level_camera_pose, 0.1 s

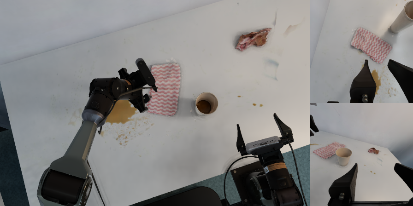R 298 855 155, -14 33 93, 92 -29 25, 100. L -35 903 270, 41 88 24, 47 1 -88, 49. Camera 1010, 0 97 25, 100 0 0
R575714289486533593592471525100 L491726317541588524547501412049

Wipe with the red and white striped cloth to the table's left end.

L496729318544588520542499409048
